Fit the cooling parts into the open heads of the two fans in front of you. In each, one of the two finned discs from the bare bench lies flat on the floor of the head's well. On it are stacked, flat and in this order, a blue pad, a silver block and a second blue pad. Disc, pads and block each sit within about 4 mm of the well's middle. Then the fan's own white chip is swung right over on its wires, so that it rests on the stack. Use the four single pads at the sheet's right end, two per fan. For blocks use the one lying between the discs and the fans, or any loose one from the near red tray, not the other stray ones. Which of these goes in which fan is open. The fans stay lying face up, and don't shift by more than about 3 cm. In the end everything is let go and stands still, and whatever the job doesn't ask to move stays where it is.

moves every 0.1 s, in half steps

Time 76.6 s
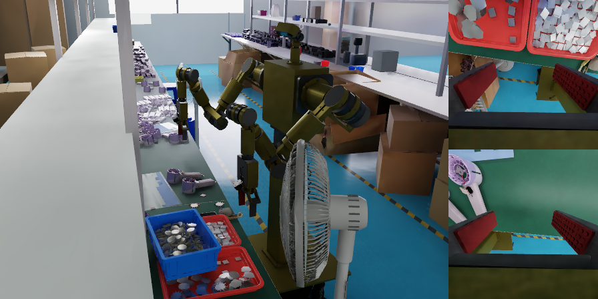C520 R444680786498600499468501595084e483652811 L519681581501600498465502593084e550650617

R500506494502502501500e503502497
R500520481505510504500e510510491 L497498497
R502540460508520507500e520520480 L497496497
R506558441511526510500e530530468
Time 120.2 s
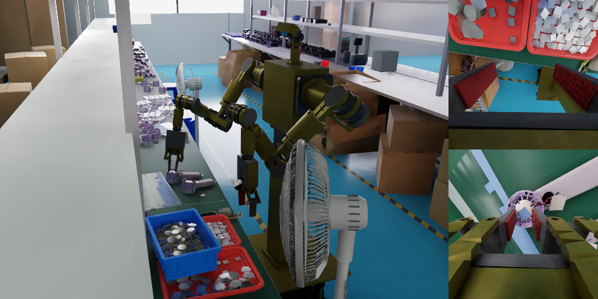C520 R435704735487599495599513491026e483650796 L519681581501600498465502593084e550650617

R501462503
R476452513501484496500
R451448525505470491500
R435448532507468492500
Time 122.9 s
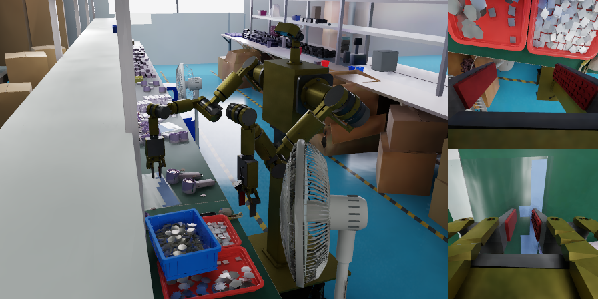C520 R412717747500600500593500536026e471633794 L519681581501600498465502593084e550650617

hold
R500504500
R500504500
R500504500
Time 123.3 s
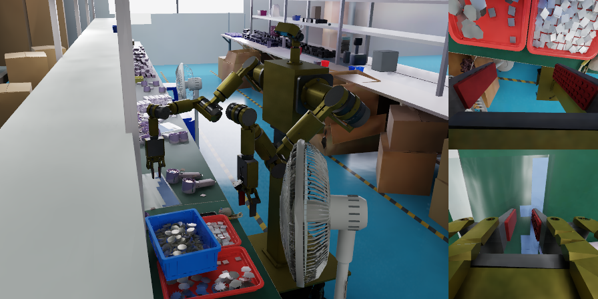C520 R412718747500600500593500536026e471633794 L519681581501600498465502593084e550650617

R499506502
R502506501
R502504501
R500504500
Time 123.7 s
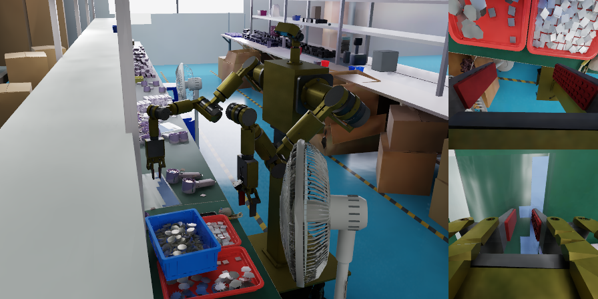C520 R412719747500600500593500536026e472633794 L519681581501600498465502593084e550650617

hold
hold
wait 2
R500500500499498502495
R502500501500498500495
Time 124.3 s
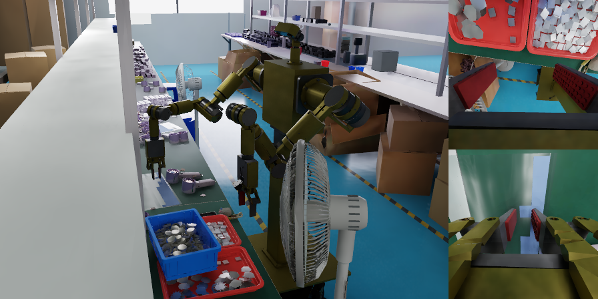C520 R412719746499600500593501537023e472634794 L519681581501600498465502593084e550650617

R501502503500500500495
R500500500500500500495
R502502501500500500495
R500500500500500500495
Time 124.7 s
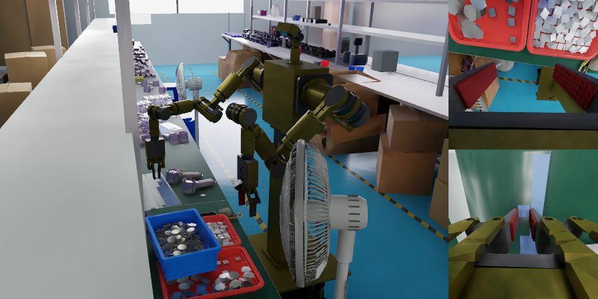C520 R413719746500600500593500538017e472634794 L519681581501600498465502593084e550650617

R500500500500500500495
R500500500500500500495
R500500500500500500495
R502484501500500500509
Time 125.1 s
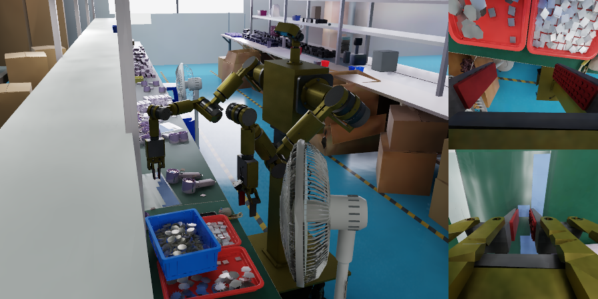C520 R413719746500600500593500537017e472634794 L519681581501600498465502593084e550650617

R503466499
R513438488499496502500
R525414477497494501500
R539412463497490503500
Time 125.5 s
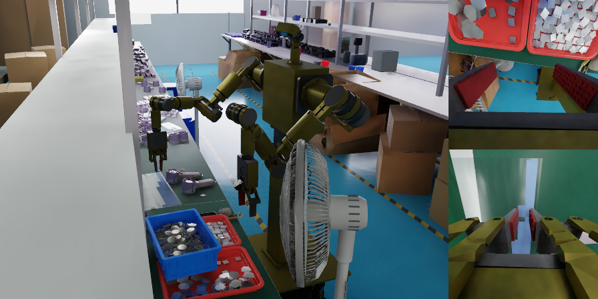C520 R417705744499600500592501540017e471633794 L519681581501600498465502593084e550650617

R545418457496488505500
R548418454497488503500
R550420454499488504500
R545422457498488506500
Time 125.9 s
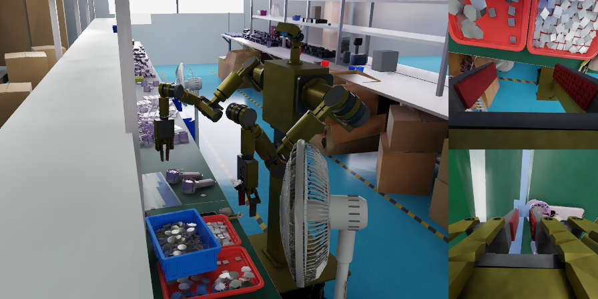C520 R426690736497600498589504546017e472632791 L519681581501600498465502593084e550650617

R542428460497488503500
R523460476497494501500
R505490491
hold
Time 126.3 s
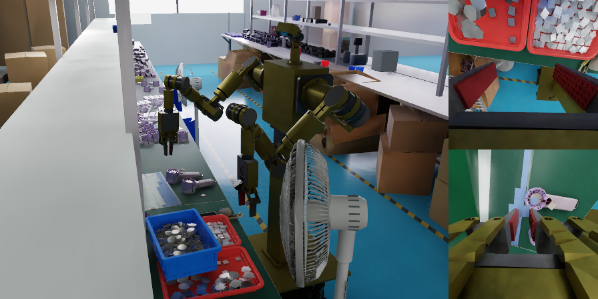C520 R431680730495600496586506551017e472630786 L519681581501600498465502593084e550650617

hold
R511514487501496503500e506508496
R542550453502488505500e521532488
R585586418501478509500e540554478
R620600396497470509500e551566476
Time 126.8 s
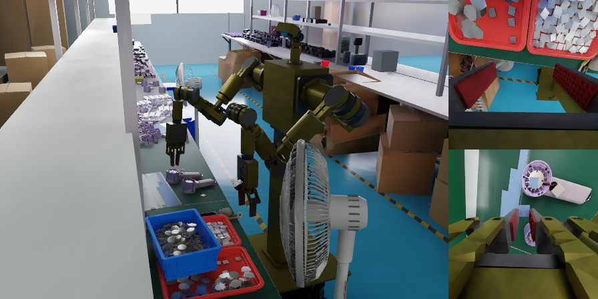C520 R443693718491599496580510559017e477637784 L519681581501600498465502593084e550650617

R631586402494470506500e552560478
R598556435495480502500e538538484
R544522473498492499500e515516493
R510504495
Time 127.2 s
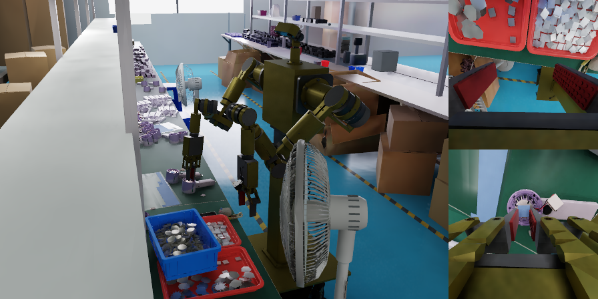C520 R459702706490599492572513568017e484644781 L519681581501600498465502593084e550650617

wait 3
R500502500
R499504502
R499504502
R499506502
R499506502
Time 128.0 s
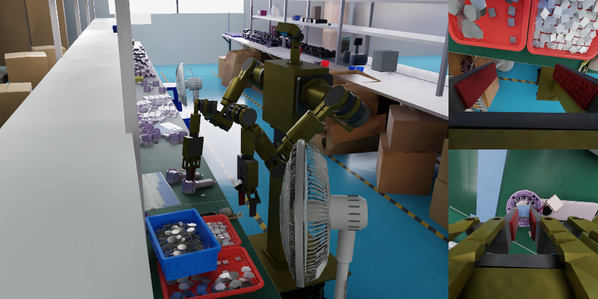C520 R459703706490599492572513568017e484644781 L519681581501600498465502593084e550650617

R500504500
R499504502
R499506502
R499506502
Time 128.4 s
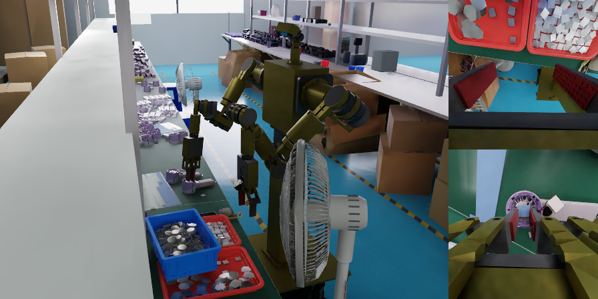C520 R459704706490599491572513568017e484645782 L519681581501600498465502593084e550650617

R500502500
hold
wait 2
R500500500500500500514
R500500500500500500508
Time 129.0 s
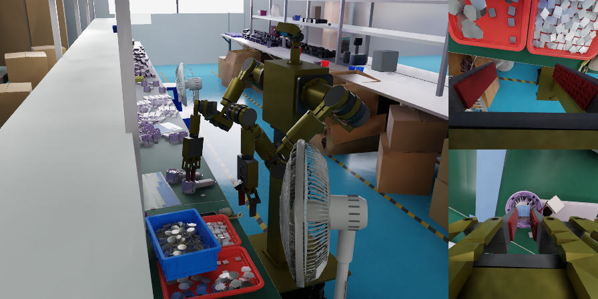C520 R459704706490599491572513568023e484645782 L519681581501600498465502593084e550650617

R500500500500500500505
hold
hold
hold
R502480501
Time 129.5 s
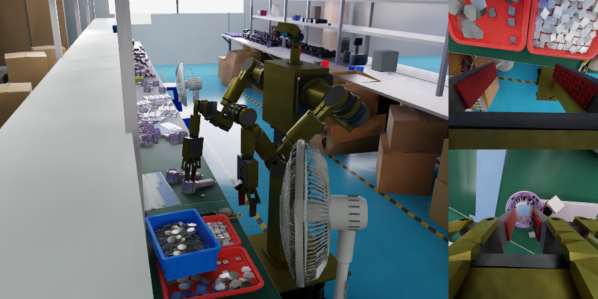C520 R459703707490599492572513568026e484644781 L519681581501600498465502593084e550650617

R506462502
R522440487503486497500
R536428470509474493500
R521452476506484496500
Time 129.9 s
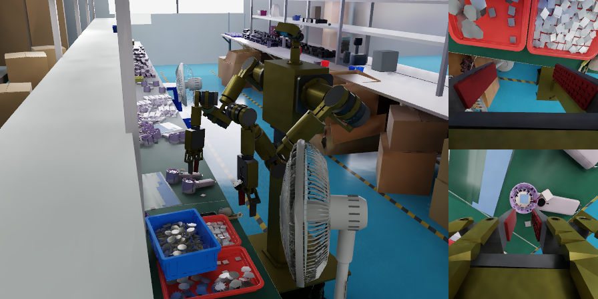C520 R463692704493600494565509576026e482638775 L519681581501600498465502593084e550650617

R505484491
hold
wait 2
R513532488501496496500e508506494
R544602460507482492500e527518478
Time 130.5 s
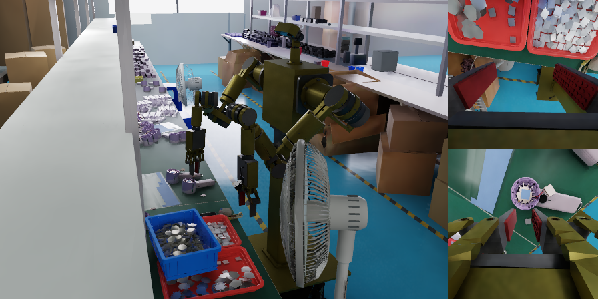C520 R465697701495600496562506579026e483638773 L519681581501600498465502593084e550650617

R566650451510472491500e544526465
R558622468507478492500e537522473
R527554490503492497500e517508487
R505510498
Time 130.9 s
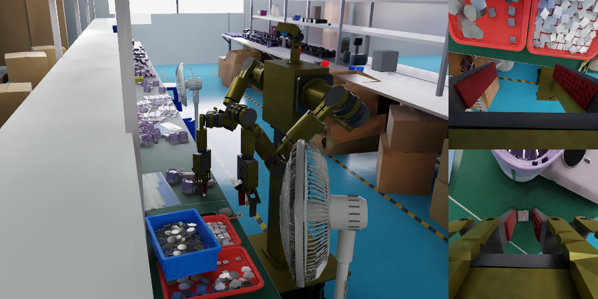C520 R474716696500600500552500585026e489641769 L519681581501600498465502593084e550650617

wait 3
R501502498
R501504498
R503504499500498500500
R503506499
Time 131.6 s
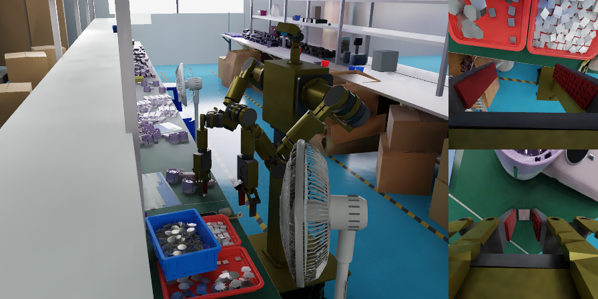C520 R474717695500600499551501586026e489641769 L519681581501600498465502593084e550650617

R503506499e513508492
R501504498e515508493
R503504499
R502506501
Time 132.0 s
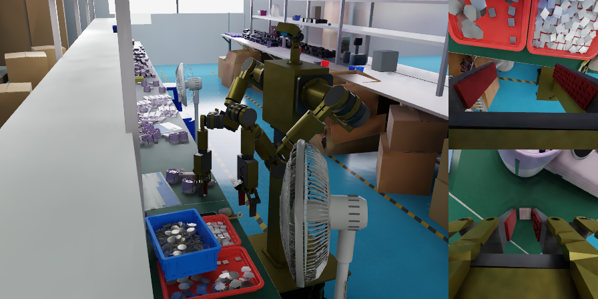C520 R475718695499600499551501586026e491643768 L519681581501600498465502593084e550650617

R500506500
R500506500
R500504500
R500504500
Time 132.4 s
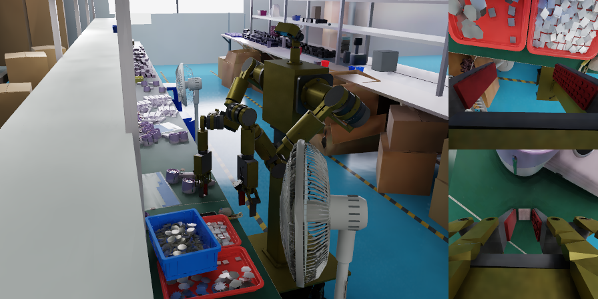C520 R475718695500600499551501586026e491643768 L519681581501600498465502593084e550650617

R500504500
hold
Re508504494
Re508504494
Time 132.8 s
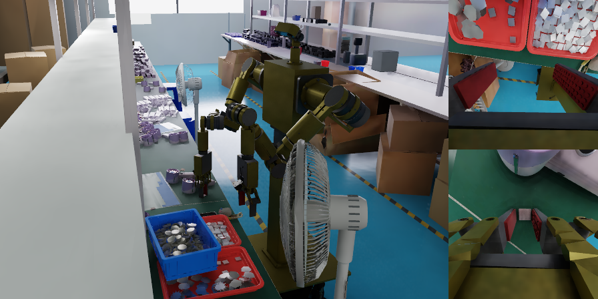C520 R475719695499600499551501586026e492643768 L519681581501600498465502593084e550650617

hold
hold
hold
R500500500500498500495
R500500500500498500495
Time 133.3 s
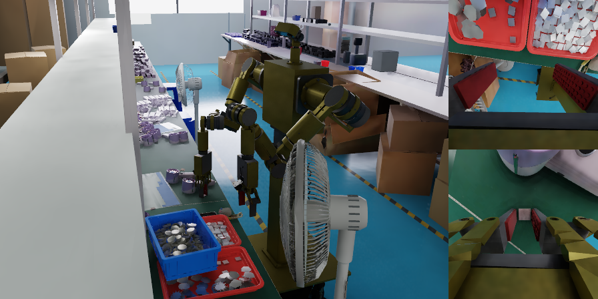C520 R475719695499600499550501586025e492644768 L519681581501600498465502593084e550650617

R500502500502500501495
R500500500500500500495
R500500500500500500495
R500502500500500500495
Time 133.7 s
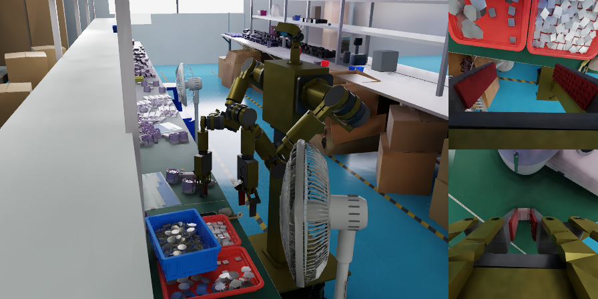C520 R475719695500600499550501587019e492643768 L519681581501600498465502593084e550650617

R500500500500500500495
R498500499500500500495
R498482499500500500508
R497462501
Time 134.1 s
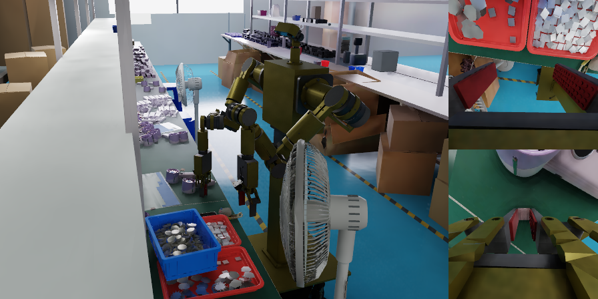C520 R475718695499600500550500587018e492643767 L519681581501600498465502593084e550650617

R486434514500498500500
R477412524499494502500
R456416540498488506500
R444426554498482506500
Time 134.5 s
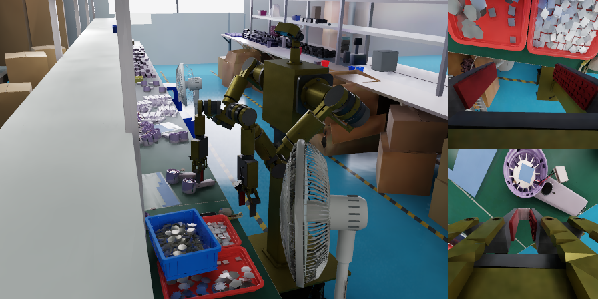C520 R469700702498600499544502590018e486639771 L519681581501600498465502593084e550650617

R437436564498480506500
R434440566497480508500
R433442567497482508500
R433442567498482506500e453470560
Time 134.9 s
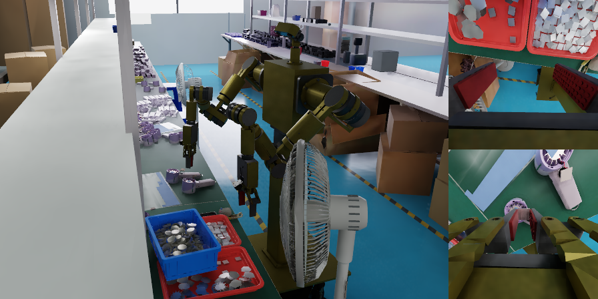C520 R456688715494600497529505595018e477635782 L519681581501600498465502593084e550650617

R437444562500482506500e457468555
R440446559499484508500
R467470533499492504500
R488492509
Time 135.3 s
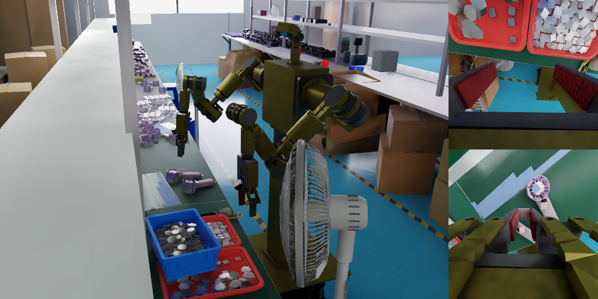C520 R447679725491599496521506598018e471631791 L519681581501600498465502593084e550650617

hold
hold
hold
R492514506499498502500e504510508
R476548519499494502500e510532527
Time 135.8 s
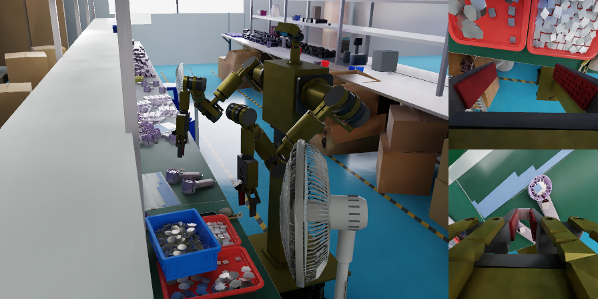C520 R446681725490599495518507598018e471633792 L519681581501600498465502593084e550650617

R461586539499488502500e519554549
R451604553501486504500e525564562
R458598559502488505500e528556559
R475566546503492503500e519538541
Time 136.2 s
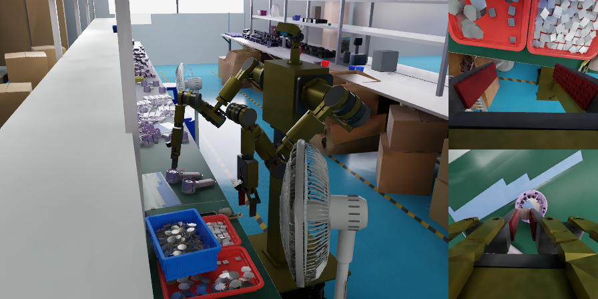C520 R437700735488599495509506599018e475643802 L519681581501600498465502593084e550650617

R490528522e508516518
R499506504
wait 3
R498502499
R498504499
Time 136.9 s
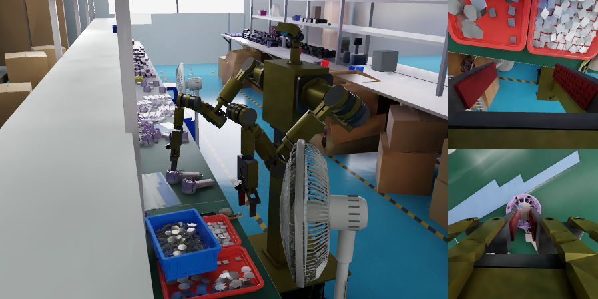C520 R436703737487599495508506600018e476644804 L519681581501600498465502593084e550650617

R501504498
R501504498
R501504498
R501504498
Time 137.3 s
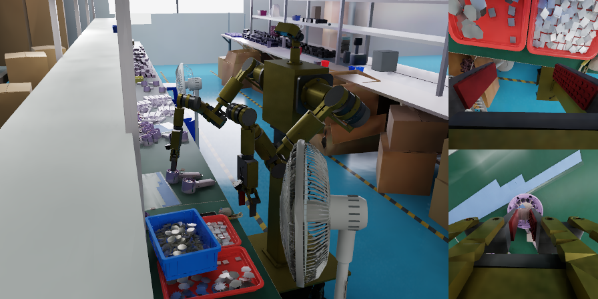C520 R436703736487599495508506599018e476645804 L519681581501600498465502593084e550650617

R501506498
R501506498
hold
hold
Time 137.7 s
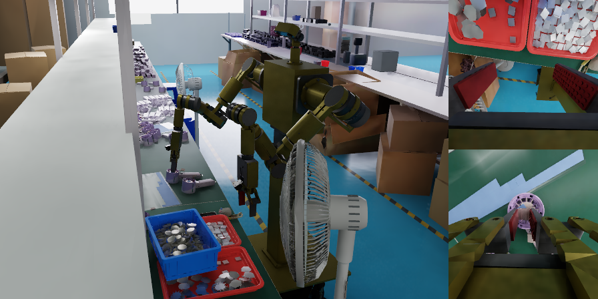C520 R436704736487599495508506599018e477645803 L519681581501600498465502593084e550650617

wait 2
R503486497498502499500
R509472493498504499500
R521466476498518499500
R530460458494530498500
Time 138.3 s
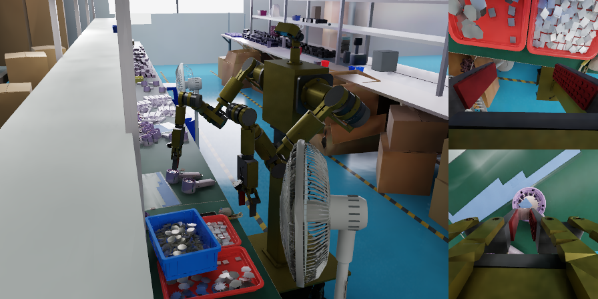C520 R439699733488599495518507598018e477644799 L519681581501600498465502593084e550650617

R535460449492530497500
R535460449494530498500
R535462449494532498500
R535462451492530497500
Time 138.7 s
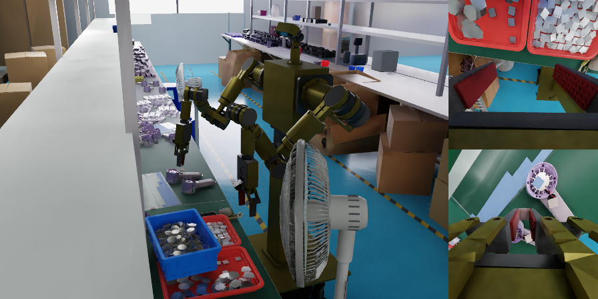C520 R447690722488599493541511590017e480643788 L519681581501600498465502593084e550650617

R521478471496516499500
R506492489e495492496
Re492494506
hold
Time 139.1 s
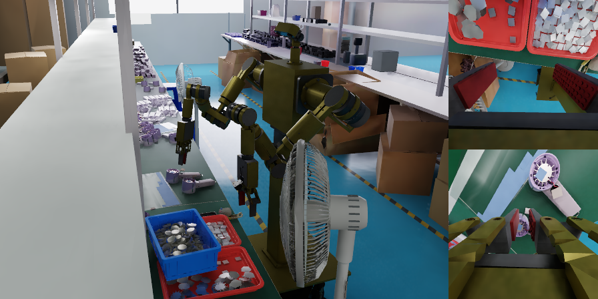C520 R448688720488599493545512588016e480642785 L519681581501600498465502593084e550650617

hold
hold
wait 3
R505506493500504500500e503502499
R514522478498514499500e506506494
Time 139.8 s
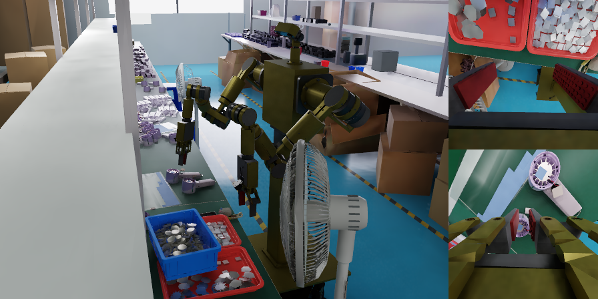C520 R449689719488599493548512587016e480642785 L519681581501600498465502593084e550650617

R526540463495526496500e512510490
R536550453493534495500e515512486
R538552452495534496500e516512485
R536546460497526497500e516510485
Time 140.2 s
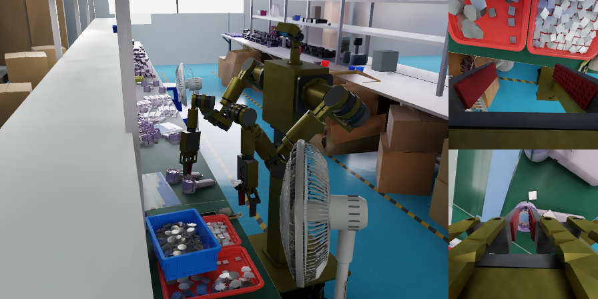C520 R455698710489599491566514573016e483644783 L519681581501600498465502593084e550650617

R524530475497516497500e512508491
R510512491498506499500e505504498
hold
hold
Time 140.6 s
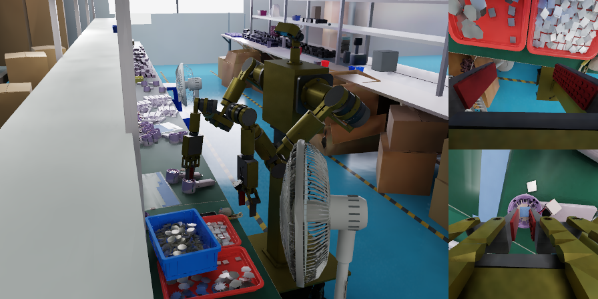C520 R458702707489599491572514568016e484646782 L519681581501600498465502593084e550650617

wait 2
R492486512506504502490
R482474521511506506490
R468460537519510513500
R456452552526514518506
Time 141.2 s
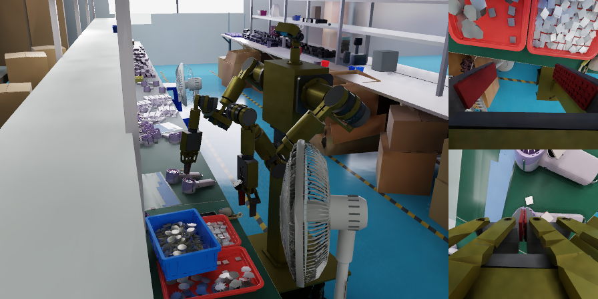C520 R453696714482598502575512565001e482641779 L519681581501600498465502593084e550650617

R453450553527516520506
R453452553525516520505
R473472528513508511505
R492492504
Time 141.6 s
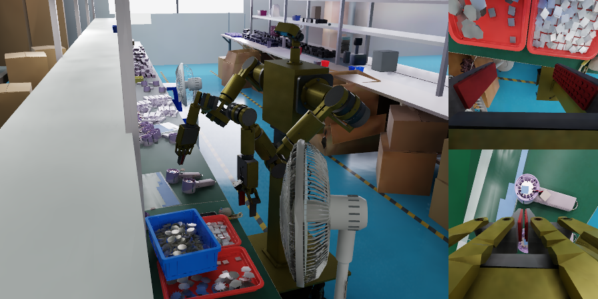C520 R446688722473595518579511560003e480635775 L519681581501600498465502593084e550650617

hold
hold
R493508508504502501500e503504499
R477528524510508508500e512514496
R464548542518512515500e524526492
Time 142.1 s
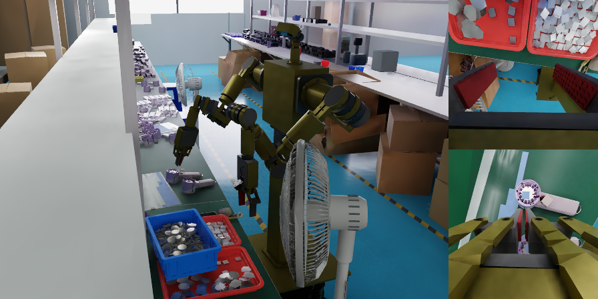C520 R442692726470592524581512557004e482637774 L519681581501600498465502593084e550650617

R462554552523514519500e529532489
R469548551523510519500e529528491
R482530534515506512500e519520494
R495512515507502505500e510508497
